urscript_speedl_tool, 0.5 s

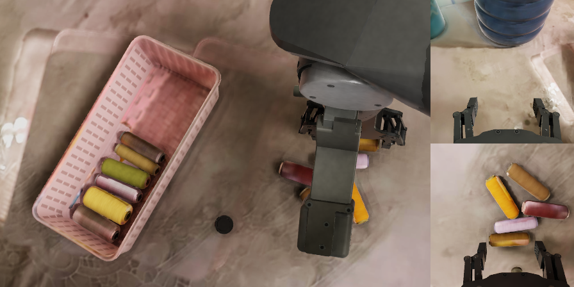R 11 659 160, 0 100 0, -99 0 17, 64. L -587 452 197, 45 60 67, 84 -1 -55, 72. Camera 692, -19 95 23, 98 20 0

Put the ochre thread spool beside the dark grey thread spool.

speedl(in_tool([0.001, 0.000, 0.021, 0.00, 0.00, 0.00]), a=5) # right
rq_move(83) # right
speedl(in_tool([0.000, 0.000, 0.000, 0.00, 0.00, 0.00]), a=5) # left
rq_move(0) # left
